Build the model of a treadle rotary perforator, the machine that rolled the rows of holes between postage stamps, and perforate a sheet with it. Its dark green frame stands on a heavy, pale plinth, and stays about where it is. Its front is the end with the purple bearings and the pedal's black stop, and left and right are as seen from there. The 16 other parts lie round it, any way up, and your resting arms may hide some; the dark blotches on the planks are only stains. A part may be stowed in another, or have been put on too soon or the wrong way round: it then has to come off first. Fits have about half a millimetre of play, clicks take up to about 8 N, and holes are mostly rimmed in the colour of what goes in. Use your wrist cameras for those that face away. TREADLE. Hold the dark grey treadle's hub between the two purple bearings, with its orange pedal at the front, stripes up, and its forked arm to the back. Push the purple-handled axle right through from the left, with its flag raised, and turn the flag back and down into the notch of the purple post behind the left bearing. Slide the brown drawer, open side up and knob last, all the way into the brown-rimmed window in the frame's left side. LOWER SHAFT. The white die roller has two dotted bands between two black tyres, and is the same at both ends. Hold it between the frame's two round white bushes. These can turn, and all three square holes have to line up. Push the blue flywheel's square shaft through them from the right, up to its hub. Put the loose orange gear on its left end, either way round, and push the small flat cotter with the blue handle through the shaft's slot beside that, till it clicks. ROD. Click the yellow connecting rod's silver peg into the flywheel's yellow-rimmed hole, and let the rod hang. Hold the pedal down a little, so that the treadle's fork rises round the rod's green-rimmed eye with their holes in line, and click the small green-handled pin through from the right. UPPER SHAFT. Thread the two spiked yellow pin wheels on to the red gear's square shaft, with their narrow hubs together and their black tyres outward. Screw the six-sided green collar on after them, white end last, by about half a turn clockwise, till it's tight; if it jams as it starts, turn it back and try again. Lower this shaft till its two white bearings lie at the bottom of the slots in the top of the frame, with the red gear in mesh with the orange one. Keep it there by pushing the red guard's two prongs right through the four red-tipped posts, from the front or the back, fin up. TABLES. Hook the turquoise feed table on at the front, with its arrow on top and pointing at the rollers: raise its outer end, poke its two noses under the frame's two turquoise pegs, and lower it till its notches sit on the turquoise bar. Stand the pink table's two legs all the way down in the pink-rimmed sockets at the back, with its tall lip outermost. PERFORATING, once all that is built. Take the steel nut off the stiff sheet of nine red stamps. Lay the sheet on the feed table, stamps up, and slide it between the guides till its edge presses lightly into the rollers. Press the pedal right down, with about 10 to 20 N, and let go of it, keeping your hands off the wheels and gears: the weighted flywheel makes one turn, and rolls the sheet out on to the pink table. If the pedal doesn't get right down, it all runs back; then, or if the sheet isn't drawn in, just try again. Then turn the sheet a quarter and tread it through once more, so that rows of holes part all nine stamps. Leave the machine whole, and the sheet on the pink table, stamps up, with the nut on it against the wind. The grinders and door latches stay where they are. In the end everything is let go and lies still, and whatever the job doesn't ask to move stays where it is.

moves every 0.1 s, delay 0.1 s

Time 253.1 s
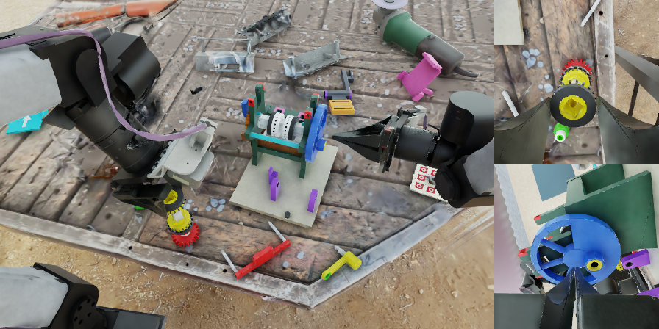C551 R529616354414511550491593464000 L464611319549586486465504406046

L500502500
L500502501
hold
L500504500
L500505500
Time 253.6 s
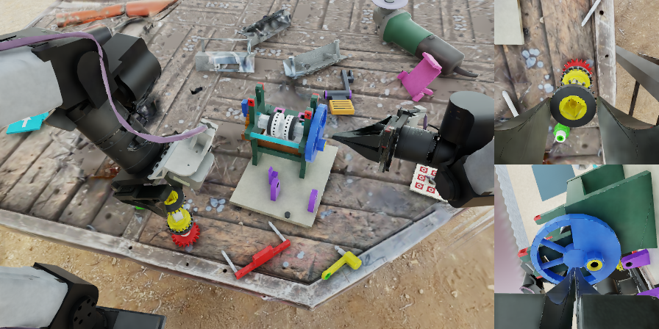C551 R529616354414511550491593464000 L464612320549586486465505407046

L499507499
L500507499
L500508499
L500508500
L500509500
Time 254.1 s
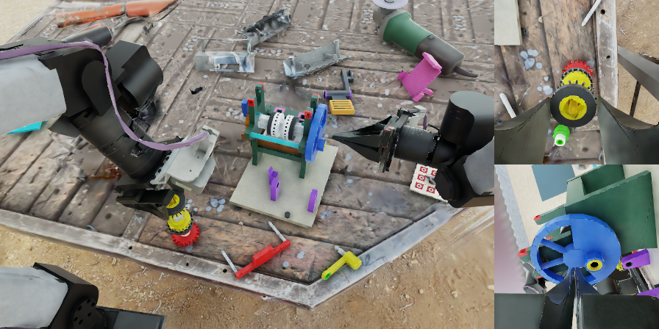C551 R529616354414511550491593464000 L464615320549586486465505407046

L500509499
L500508499
L500508499
L500509499
L500508499
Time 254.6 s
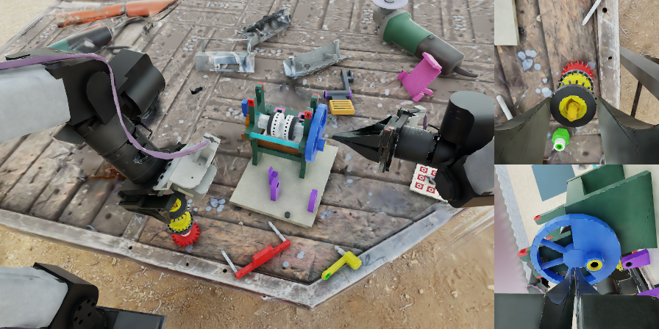C551 R529616354414511550491593464000 L464618320549586487465505407046

L500507499
L500506499
L500505499
L500504499
L500503499
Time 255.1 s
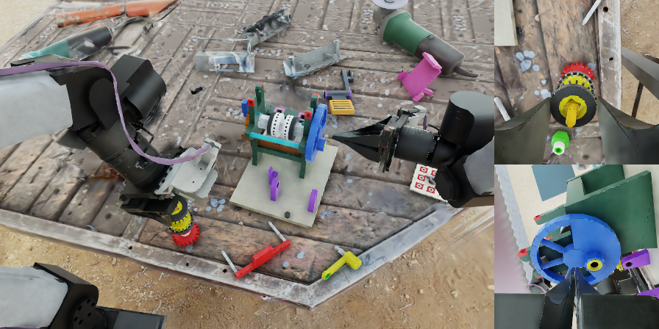C551 R529616354414511550491593464000 L464619320549586487465506407046

L500503499
L500503499
L500502499
hold
hold
hold
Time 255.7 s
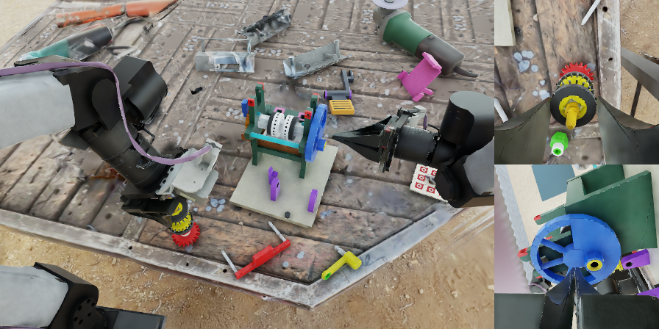C551 R529616354414511550491593464000 L464620320548586486465505406046

L500500499500500499516
L500500500500500499516
L502487503503500498514
L504474506506500497500
L504462507506499497500
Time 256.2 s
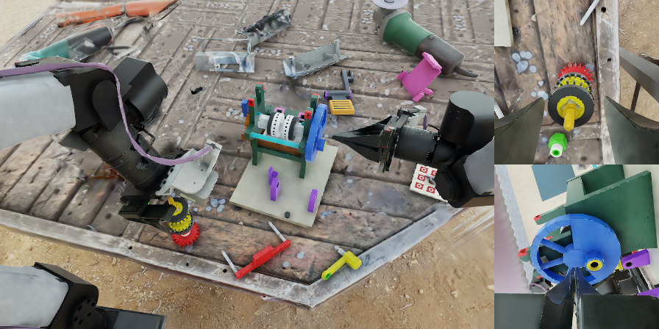C551 R529616354414511550491593464000 L464620319548586485465503406061

L504453509506497497500
L500457510501490500500
L496464512497483502500
L493472513493474505500
L489480515489466508500
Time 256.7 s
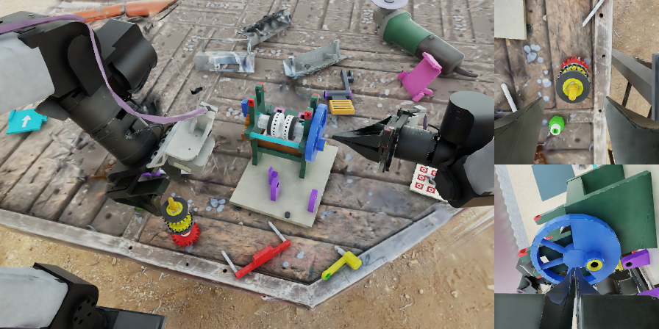C551 R529616354414511550491593464000 L464607320549586487474500403061

L487485514488460510500
L486487514487457511500
L485489513487455511500
L485491514487454510500
L485492513488454510500
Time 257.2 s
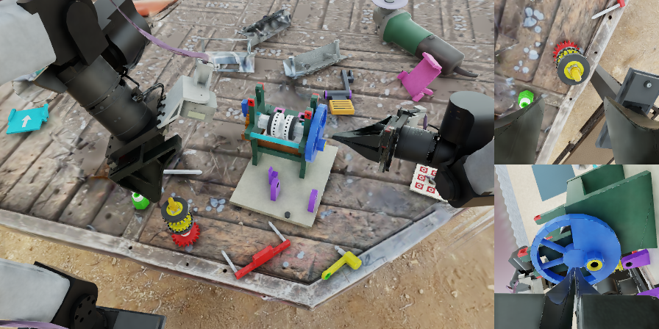C551 R529616354414511550491593464000 L461603324543590493523481404061

L485492514488454510500
L485493514489454510500
L484494514489453510500
L485495516491453509500
L486496519493453509500
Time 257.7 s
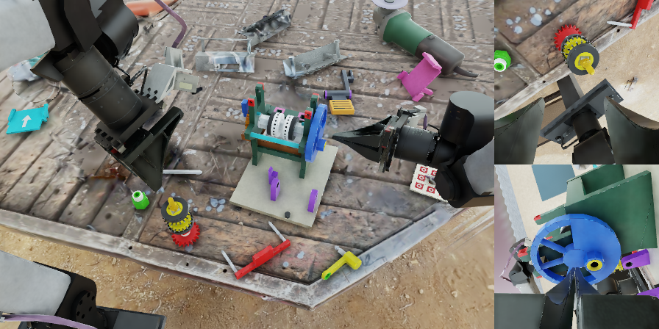C551 R529616354414511550491593464000 L456603327535594497572471437061

L485501514490453510500
L483506510489453510500
L482507511490453510500
L483507511491453510500
L483508510491453510500
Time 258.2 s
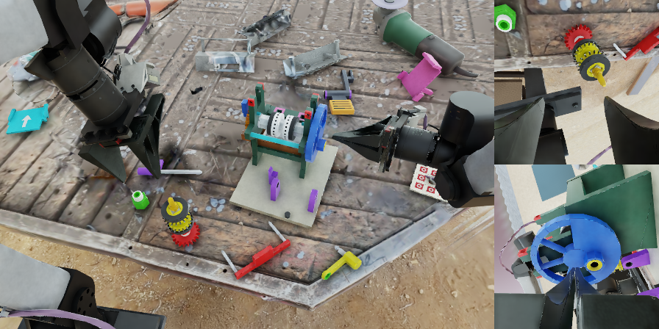C551 R529616354414511550491593464000 L452605331526597500596474491061

L482509510491452510500
L482510511491452510500
L482511511492452510500
L481510511494451510500
L480508510497451509500
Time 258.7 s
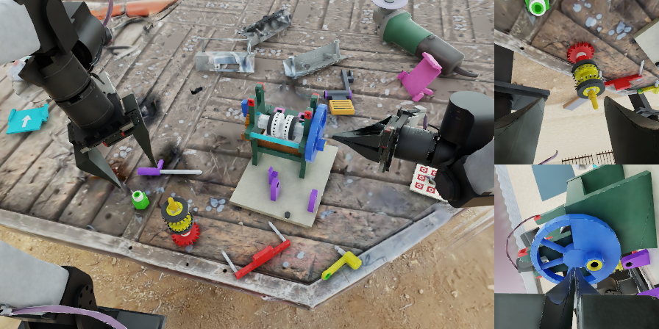C551 R529616354414511550491593464000 L447609334517598501586485548061

L480509511497451510500
L480510511498451510500
L482514511499453510500
L482517510499455510500
L482526508497458509500
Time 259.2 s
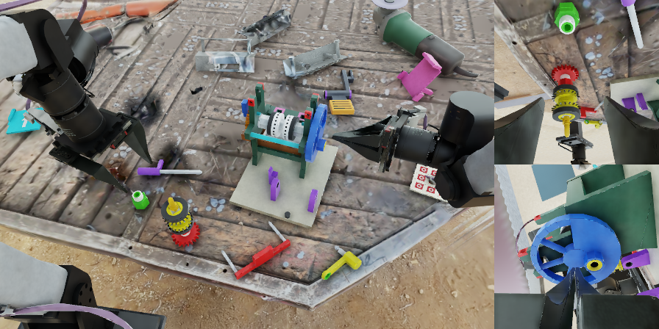C551 R529616354414511550491593464000 L443615337508600501547495588061

L481535508496459509500
L483535505496469508500
L485532503497477507500
L487521502498486506500
L488513501499492506500
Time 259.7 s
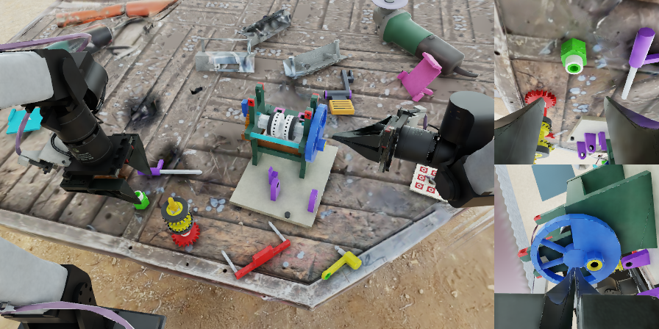C551 R529616354414511550491593464000 L440628339503600499510501600061

L488506502500495506500
L489504501500497505500
L489503501500498505500
L489503501500499505500
L489502501500499505500
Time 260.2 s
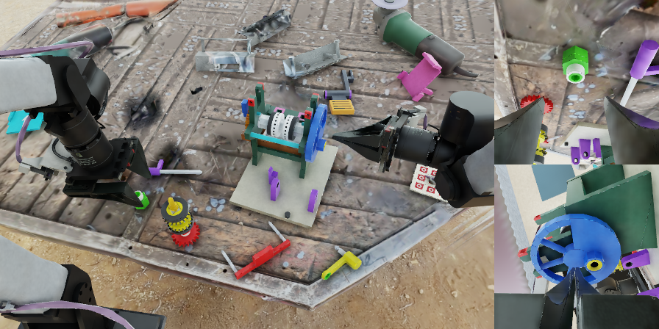C551 R529616354414511550491593464000 L440630339503600498505502600061

L489502501500499505500
L491502501500499504500
L495501500
L497501500
hold
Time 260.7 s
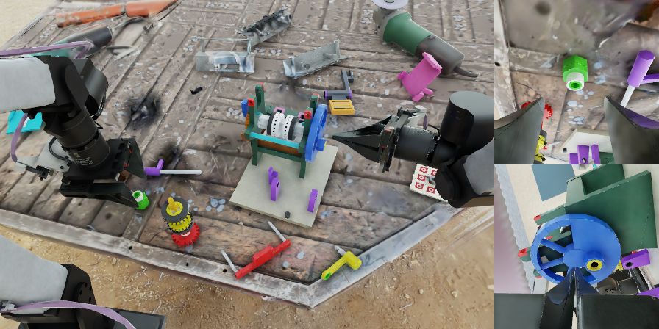C551 R529616354414511550491593464000 L437630339499600498504502600061

hold
hold
hold
L501503500
L501506501
L504513500499500497500
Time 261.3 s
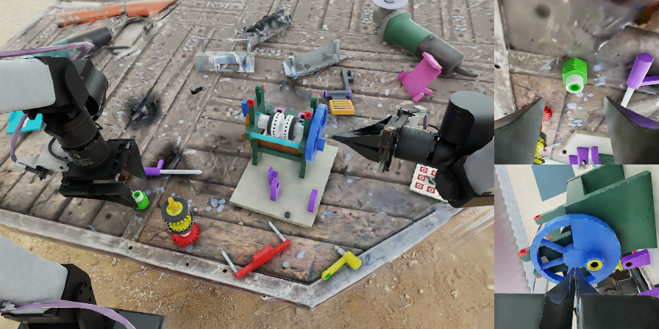C551 R529616354414511550491593464000 L437631339498600499504501600061

L506518500499500495500
L506519499499500495500
L506517498499500496500
L505511498499500497500
L505507498499500497500
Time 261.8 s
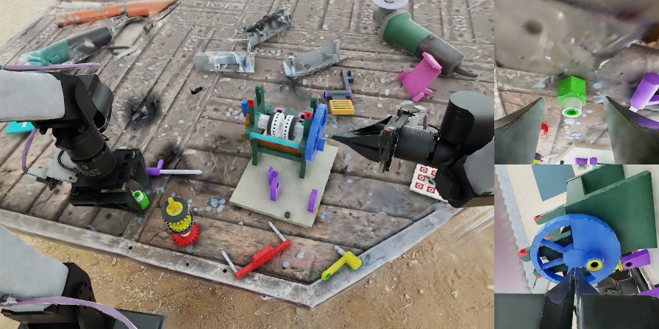C551 R529616354414511550491593464000 L437638340500600499503501600061

L502503499500500499500
L499502500500500501500
hold
hold
hold
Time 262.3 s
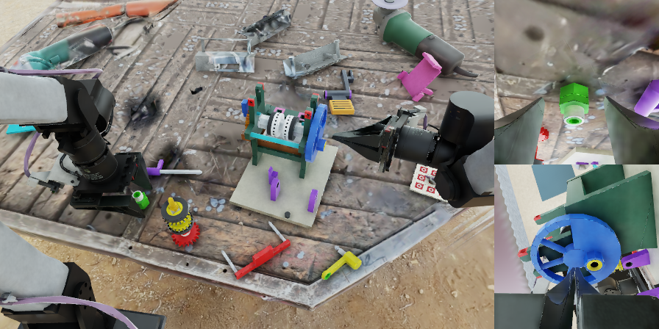C551 R529616354414511550491593464000 L437640339500600498503502600061

hold
hold
L501499500500500500460
L501499500500500500460
L501499500500500500460
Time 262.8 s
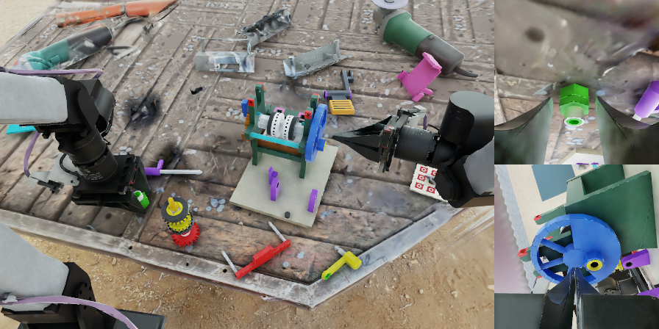C551 R529616354414511550491593464000 L437640339499600498503502600035

L501499500500500500475
L501499501500500500475
L501499500500500500475
L500489507503500500490
L500478513506501500490
L503467513507502500490
L507459512508503500490
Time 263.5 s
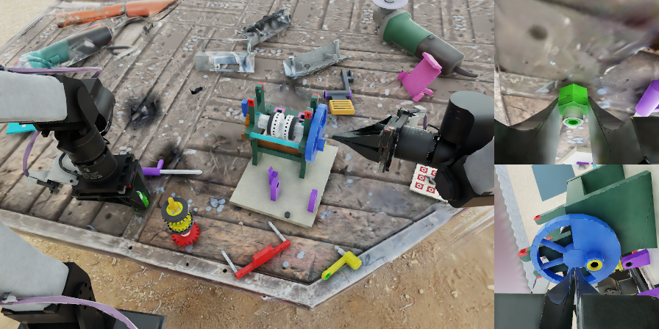C551 R529616354414511550491593464000 L437638339499600497503503600026

L511449505507505500490
L516442499506506499490
L519438496506506499490
L521438493505505499490
L529442487505507499490
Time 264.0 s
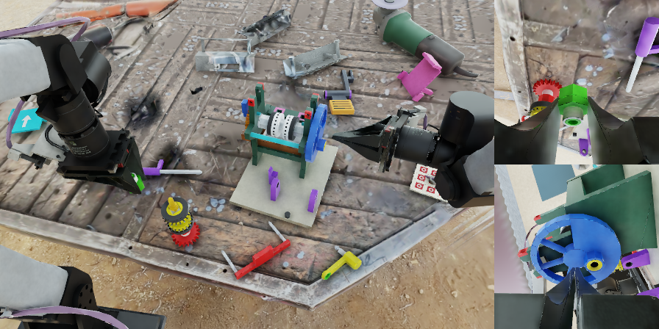C551 R529616354414511550491593464000 L442619336499600496510504599026

L535445483506509499490
L538465476504510499490
L538484470502510500490
L530500477502507500490
L522507486503504499490
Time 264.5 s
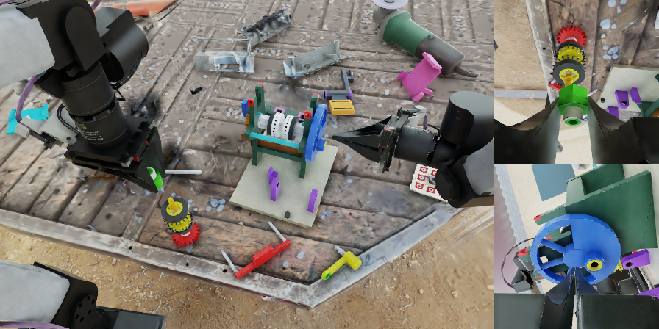C551 R529616354414511550491593464000 L457606325497600497527504596026

L510508493
L504506497
L501502498
L501499498
L501498498
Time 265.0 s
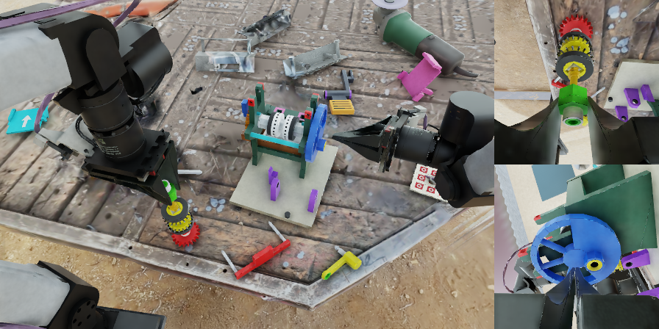C551 R529616354414511550491593464000 L461609323497600497529504596026

L501498498
L501497498
L500497499
L500498499
hold
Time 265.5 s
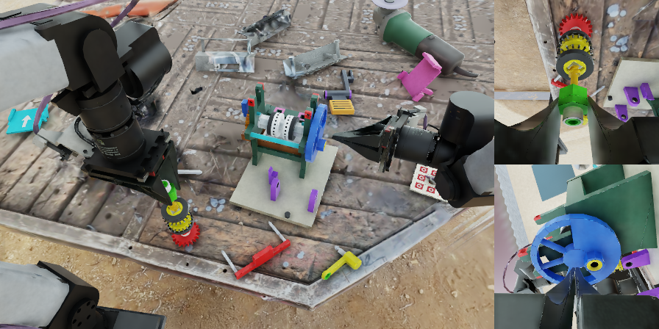C551 R529616354414511550491593464000 L461608322498600498529502596026

hold
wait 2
L501500500
L501500500500501499490
L501501500500502499490
L501502500
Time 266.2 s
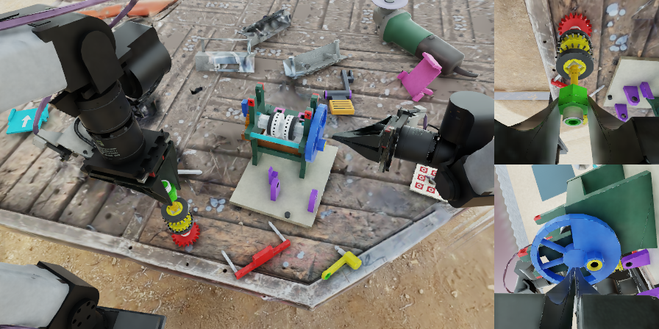C551 R529616354414511550491593464000 L461609322498600499529502596026

hold
hold
L501501500
hold
L501502500
L501502499
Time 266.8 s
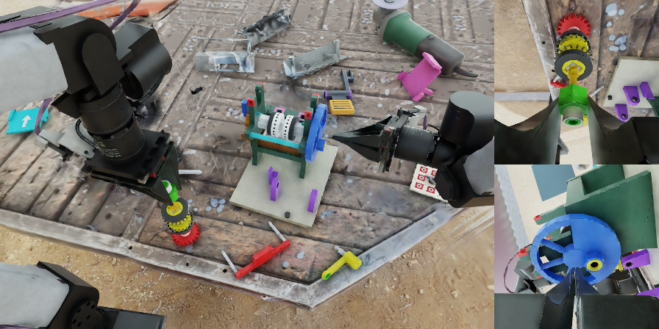C551 R529616354414511550491593464000 L461609323498600499530501595026

L501502499
hold
L501502500
hold
hold
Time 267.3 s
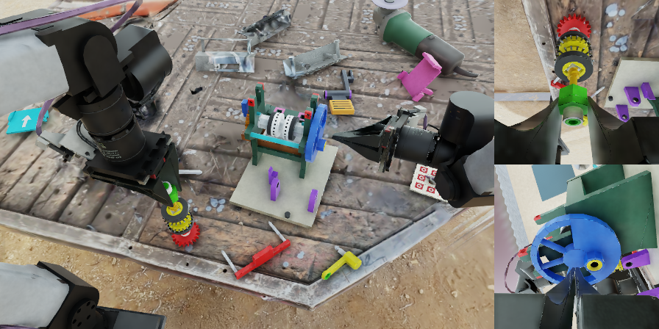C551 R529616354414511550491593464000 L461610322498600499531501595026

L501501500
L501502500
L501504500
L500506499
L500507499
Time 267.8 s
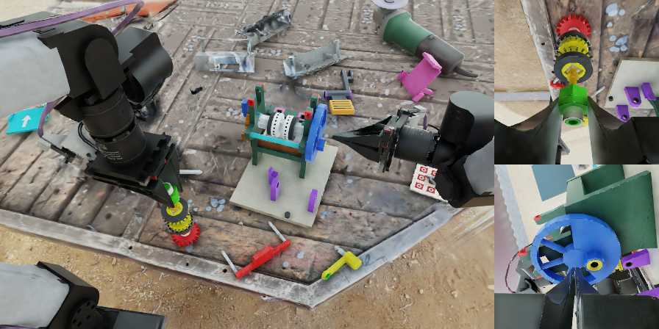C551 R529616354414511550491593464000 L461611322499600499531501595026

L500507499
L500507500
L500506500
L500505500
L500503500
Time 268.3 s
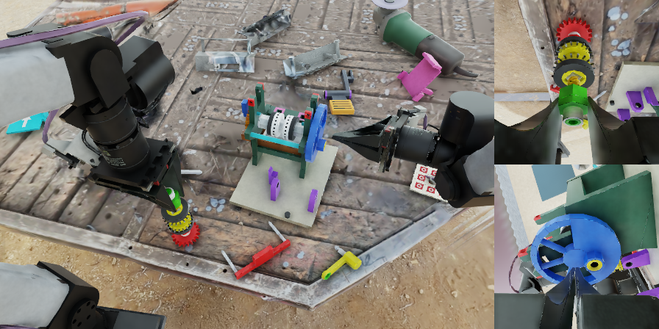C551 R529616354414511550491593464000 L461613322499600499531501595026

L500502500
hold
L500502500
L501502500
L500502500
L500502500
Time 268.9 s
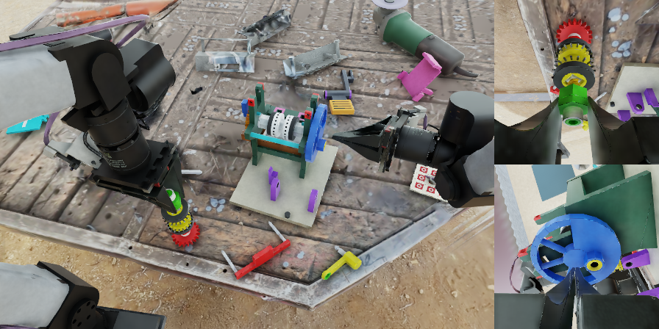C551 R529616354414511550491593464000 L461614322499600499531501595026

L500502500
L500502500
L500502500
L500504500
L500505500
L500506500
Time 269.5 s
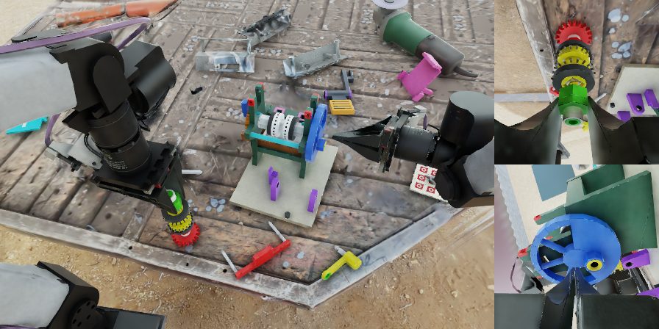C551 R529616354414511550491593464000 L461615322499600499531501595026

L500506500
L500505500
L500505500
L500500500
L500500500500500500490
L500499500
hold
L498502499499500501490
L496504498499500502490
L497504498499518502490
L497504498499535502490
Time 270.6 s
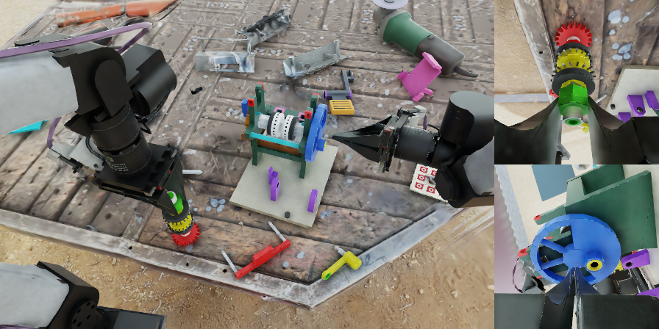C551 R529616354414511550491593464000 L462616322499600500533501594026

L497504499499549503490
L497505499498557503490
L497504499499560502490
L497504498499562502490
L497504498499563502490
